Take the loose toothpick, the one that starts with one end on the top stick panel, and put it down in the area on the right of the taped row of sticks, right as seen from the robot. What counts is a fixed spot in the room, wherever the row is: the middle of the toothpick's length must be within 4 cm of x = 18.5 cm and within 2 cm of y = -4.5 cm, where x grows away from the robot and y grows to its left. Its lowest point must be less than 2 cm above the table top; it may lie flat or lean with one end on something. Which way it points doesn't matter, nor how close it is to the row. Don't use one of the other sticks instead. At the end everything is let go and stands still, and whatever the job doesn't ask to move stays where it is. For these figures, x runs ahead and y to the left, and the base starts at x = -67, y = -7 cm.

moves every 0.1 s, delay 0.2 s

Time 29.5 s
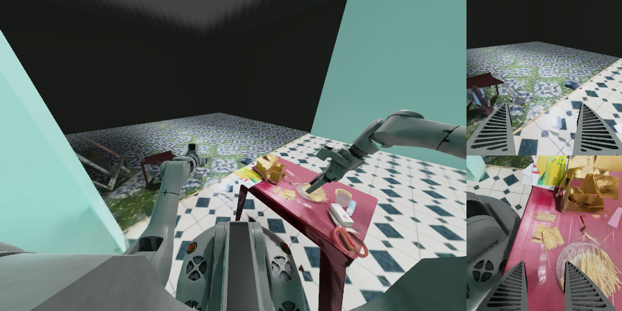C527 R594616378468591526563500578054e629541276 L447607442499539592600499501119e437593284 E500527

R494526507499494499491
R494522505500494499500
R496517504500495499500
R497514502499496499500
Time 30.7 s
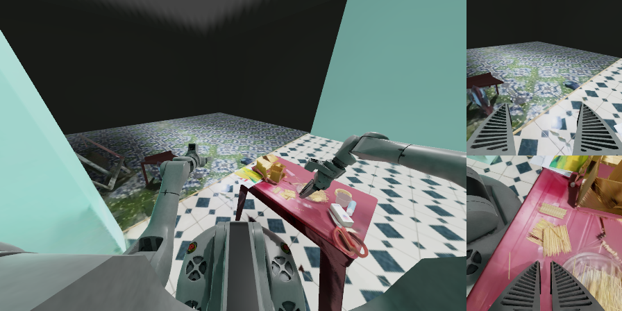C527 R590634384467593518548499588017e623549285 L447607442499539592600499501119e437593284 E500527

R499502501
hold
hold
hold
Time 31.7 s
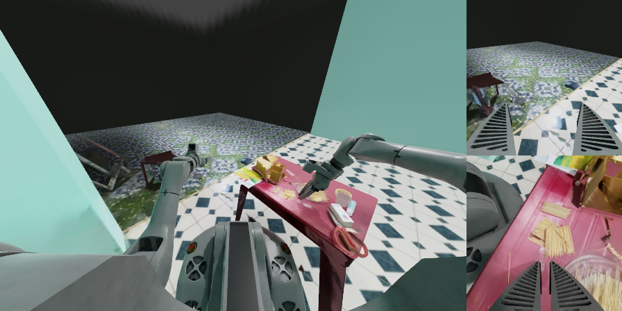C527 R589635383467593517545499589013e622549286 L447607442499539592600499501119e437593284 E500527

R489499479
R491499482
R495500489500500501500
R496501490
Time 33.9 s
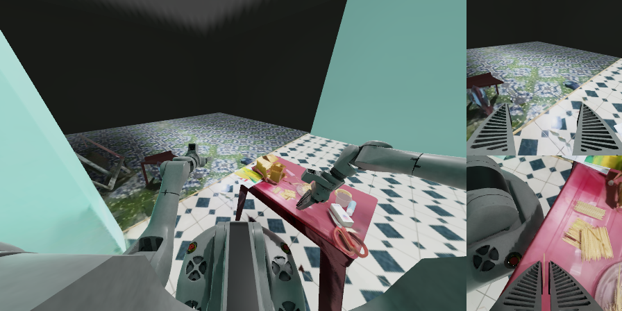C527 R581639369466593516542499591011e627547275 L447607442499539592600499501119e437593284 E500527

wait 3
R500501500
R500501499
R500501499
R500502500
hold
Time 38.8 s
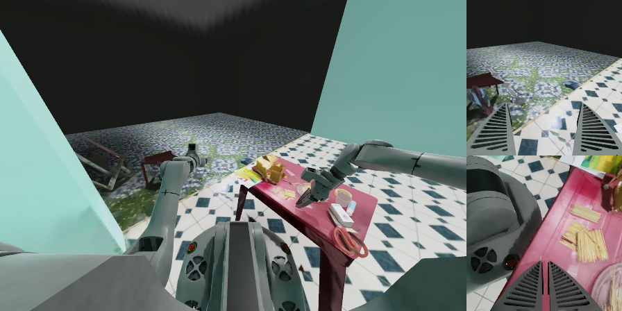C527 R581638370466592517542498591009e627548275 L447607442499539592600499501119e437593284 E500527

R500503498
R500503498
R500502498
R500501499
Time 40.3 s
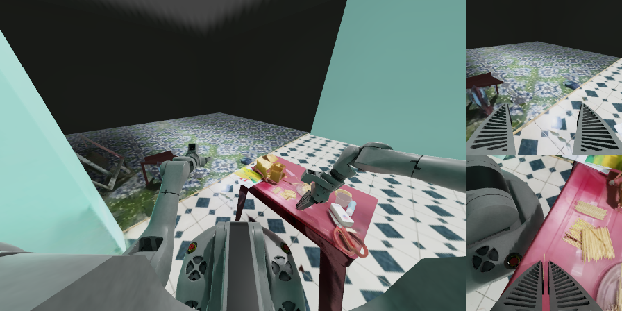C527 R581639369466593517542499591006e627549275 L447607442499539592600499501119e437593284 E500527

R500502499
R500498499
R500494499
R498489501
R497486507
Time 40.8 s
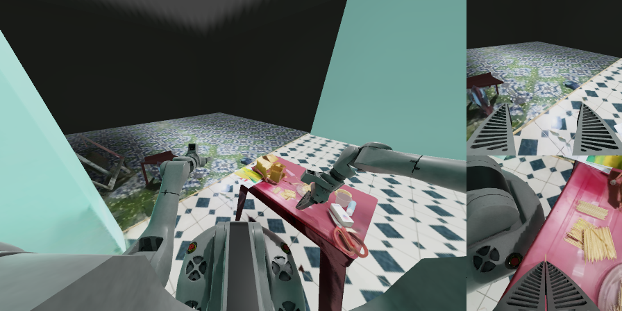C527 R581639369466593516542499591000e627549275 L447607442499539592600499501119e437593284 E500527

R496487511
R495489512
R497492509
R499495506
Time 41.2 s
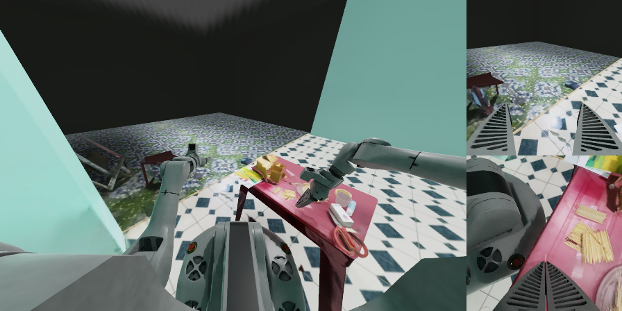C527 R579636369466593515542501591000e627549277 L447607442499539592600499501119e437593284 E500527

R500496504
R500496504
R500496504
R500497503
R500498502
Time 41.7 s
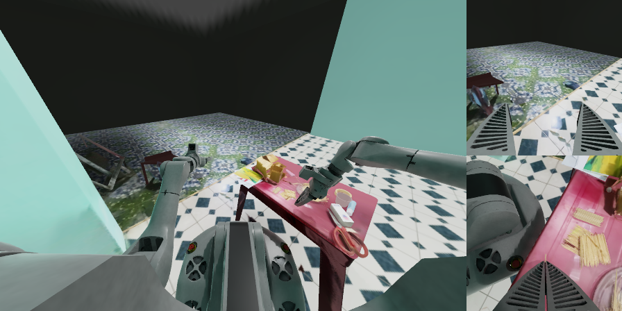C527 R579635370466593515542500591000e626549278 L447607442499539592600499501119e437593284 E500527

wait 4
R497500504
R495500507
R491500510500501500500
R489500512500502500500
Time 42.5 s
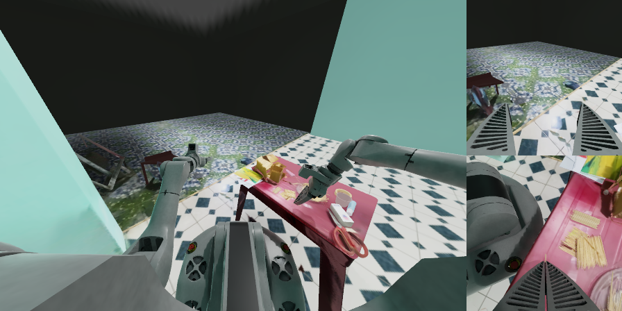C527 R578634372466593516542500591000e625549279 L447607442499539592600499501119e437593284 E500527

R487500516500502500500
R487500519500503500500
R486501519
R486502520500502500500
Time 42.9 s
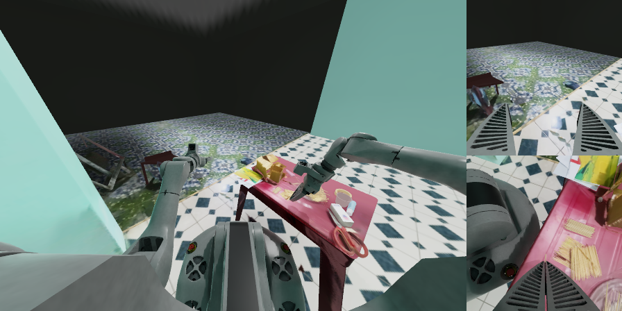C527 R574634378467593517544500590000e622551284 L447607442499539592600499501119e437593284 E500527

R486502520500503500500
R487503520
R488504520499502500500
R489504518
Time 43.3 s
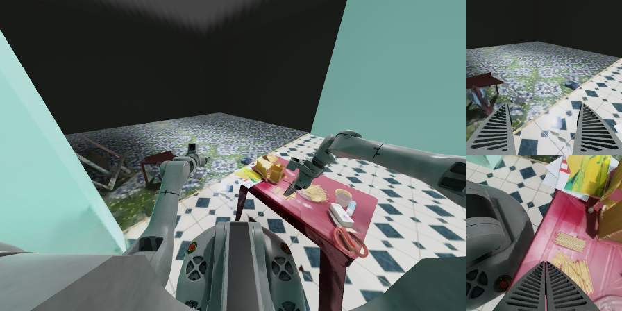C527 R569634386467593519548499588000e617553292 L447607442499539592600499501119e437593284 E500527

R492503511500501500500
R494504509500501500500
R496505509500502500500
R497505508
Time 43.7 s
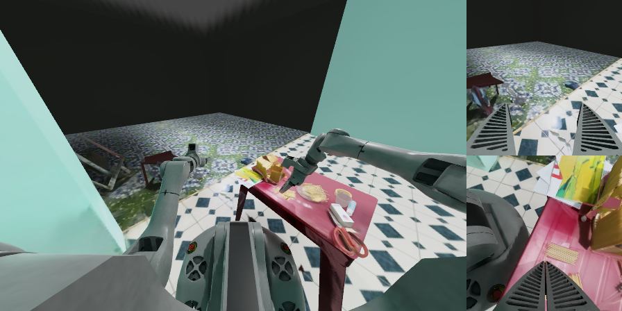C527 R566634393468593519550500587000e612554298 L447607442499539592600499501119e437593285 E500527

R498505505
R498505505
R498506504
R498506504500500500500
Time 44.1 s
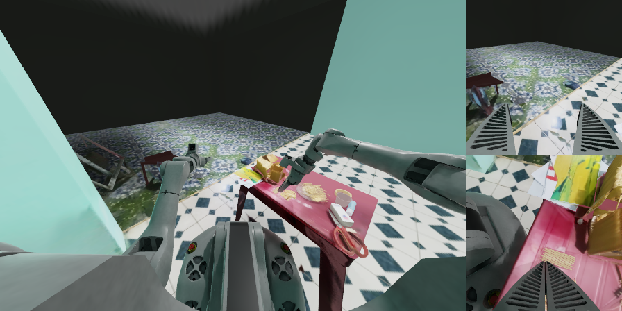C527 R565636396468593520551500586000e609555300 L447607442499539592600499501119e437593285 E500527

R499505503
R499505502
R499506501
R500505500
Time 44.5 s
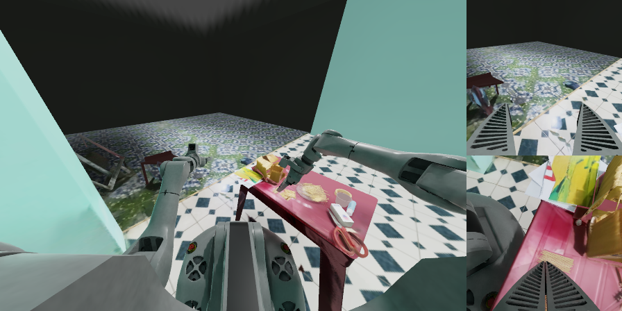C527 R564637397468593520552500585000e608555301 L447607442499539592600499501119e437593285 E500527

R500504499
R500504499
R500504499
R500504498
R501504498
R500503498
R501502499
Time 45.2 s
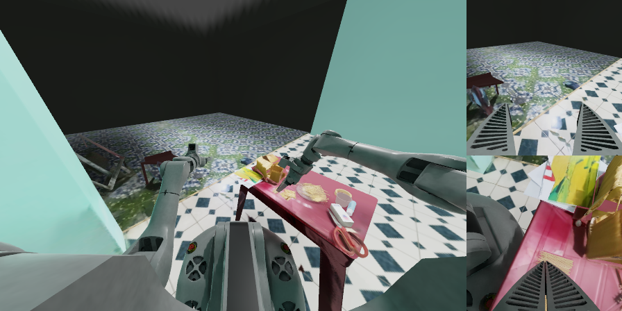C527 R564637398468593520552499586000e607556301 L447607442499539592600499501119e437593285 E500527

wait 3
R500502500
R500503500
R500502500500500500512
R499501500500500500512
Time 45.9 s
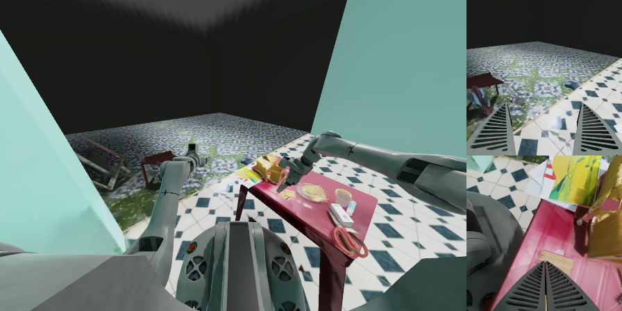C527 R564638397468593520552500586000e607556301 L447607442499539592600499501119e437593285 E500527

R499500500500500500508
hold
hold
hold
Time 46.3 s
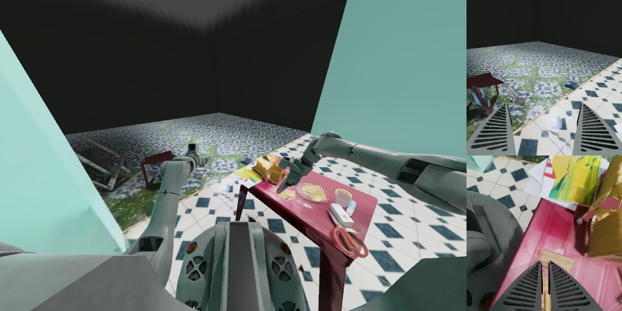C527 R564639397468593520552499586011e607556301 L447607442499539592600499501119e437593285 E500527

hold
R499495500
R499490500
R504476499500500500515
R508465497500501500515
R513459496500501500519
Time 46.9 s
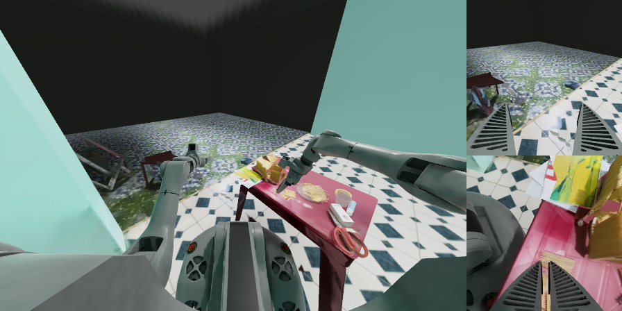C527 R564636397468593519551500586014e608555301 L447607442499539592600499501119e437593285 E500527

R515457494500500500513
R511472498501501500507
R506489501
R502496501e503494500
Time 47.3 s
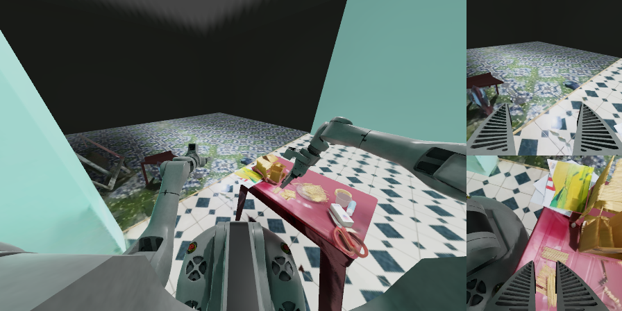C527 R568623394468593519551500586036e612549300 L447607442499539592600499501119e437593285 E500527

R501497501e502494501
R500495502
R499498501
hold
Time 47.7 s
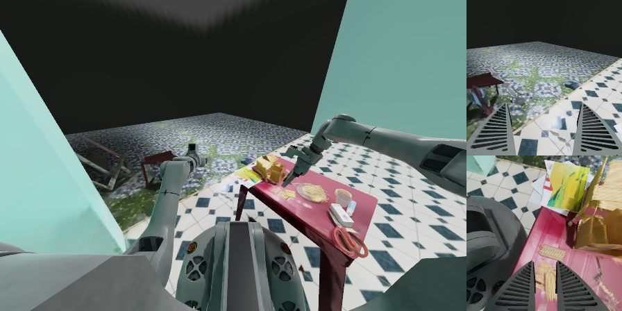C527 R569621394469593520552499585036e613547300 L447607442499539592600499501119e437593285 E500527

hold
hold
hold
hold
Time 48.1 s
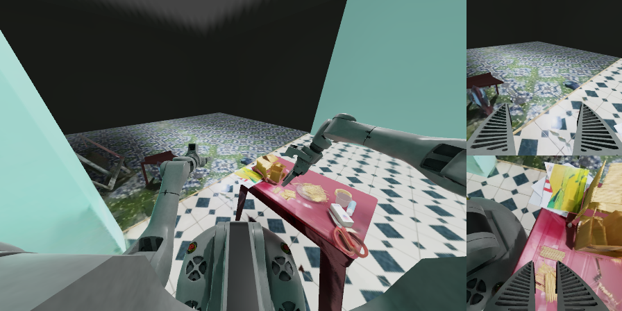C527 R569620395468593520552499585036e613547300 L447607442499539592600499501119e437593285 E500527

hold
hold
hold
hold
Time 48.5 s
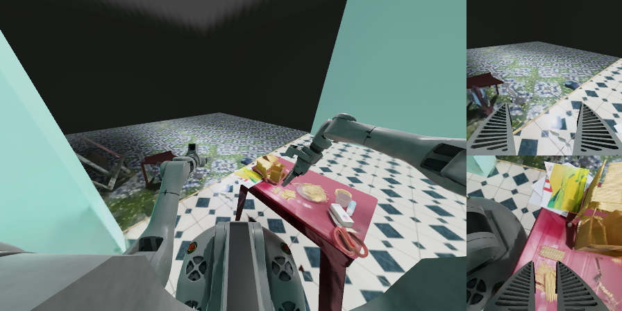C527 R569621395468593520552499585036e613547300 L447607442499539592600499501119e437593285 E500527

hold
hold
hold
hold
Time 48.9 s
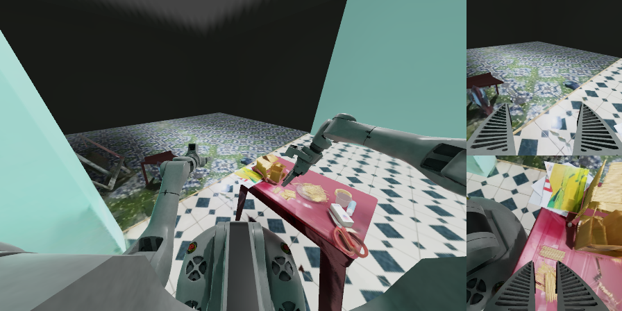C527 R569621395468593520552499585036e613547300 L447607442499539592600499501119e437593285 E500527

hold
hold
hold
hold
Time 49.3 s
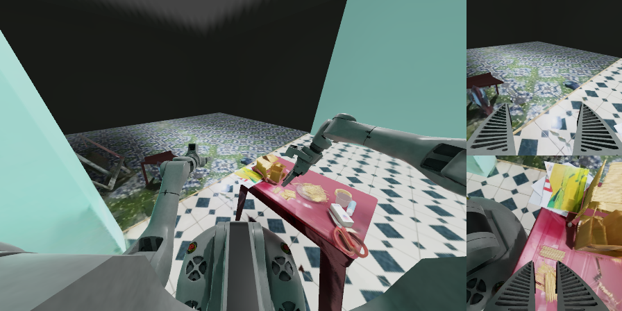C527 R569621395468593520552499585036e613547300 L447607442499539592600499501119e437593285 E500527

done
